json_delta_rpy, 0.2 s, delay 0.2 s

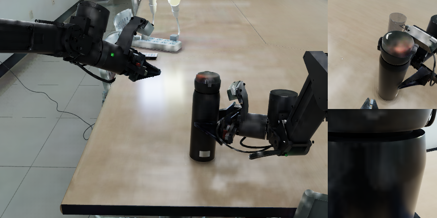R 454 -79 104, 28 96 -5, 95 -28 -10, 66. L 429 42 234, 48 -76 -44, -83 -56 6, 0. Camera -333 -47 536, 89 8 -46, 9 -100 0

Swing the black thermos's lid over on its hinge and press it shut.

{"right": {"position": {"x": -0.6, "y": -25.5, "z": 0.3}, "rotation": {"roll": 0.1, "pitch": 0.2, "yaw": -5.1}, "grip": 0.28}, "left": {"position": {"x": -7.0, "y": 9.4, "z": -0.4}, "rotation": {"roll": -0.8, "pitch": -0.3, "yaw": -0.1}}}
